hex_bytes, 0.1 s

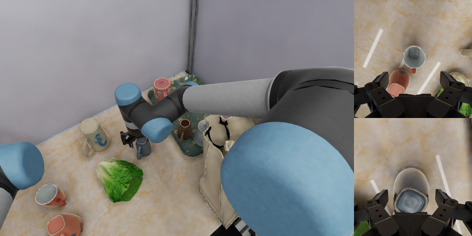R -142 691 380, 1 100 -1, 96 0 29, 78. L -437 540 170, 0 100 0, 39 0 92, 85. Camera 757, 0 81 59, 100 0 0

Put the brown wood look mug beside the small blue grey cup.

7FE8027528038077FF162800800800800800800000
